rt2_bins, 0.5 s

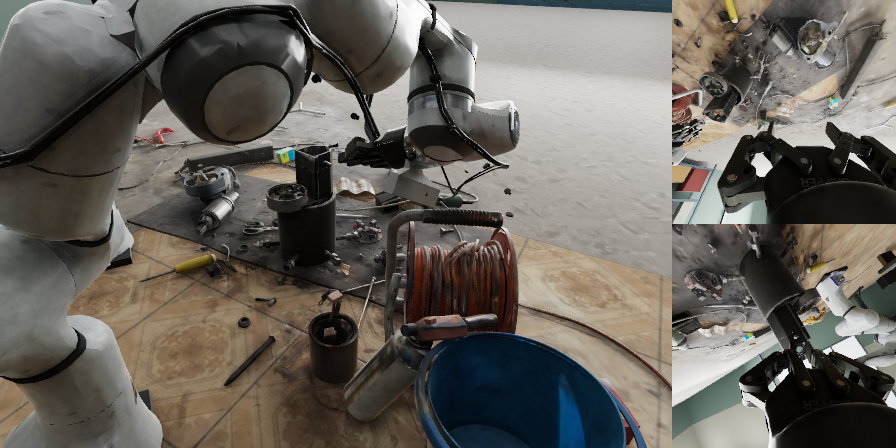R 519 -24 268, -40 81 -42, -85 -17 50, 22. L 347 341 390, 46 -2 -89, -1 100 -3, 88. Camera 142 -778 639, 36 77 -53, 91 -42 0

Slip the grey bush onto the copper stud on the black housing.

0 127 128 127 128 128 128 255 128 128 128 128 128 128 0
